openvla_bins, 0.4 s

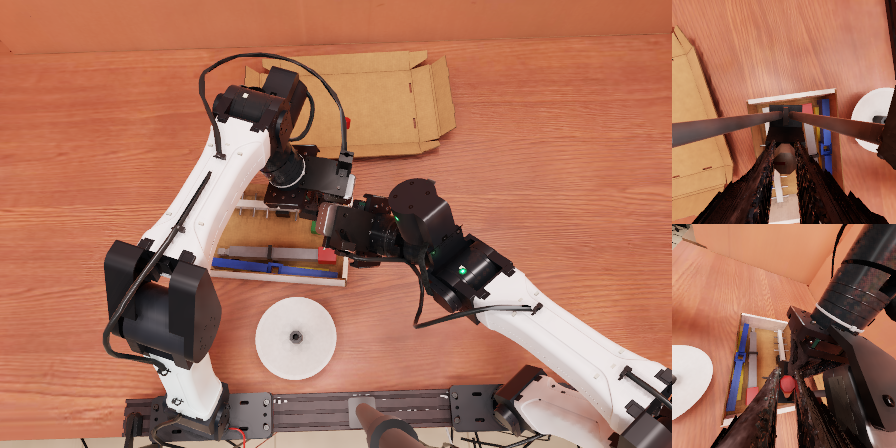R -12 -7 713, -81 -22 55, 20 -98 -10, 13. L -38 -40 783, 35 39 85, -21 92 -34, 20. Camera 885, -1 -33 -95

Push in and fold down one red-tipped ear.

143 132 122 129 129 128 26 128 128 128 128 127 128 0
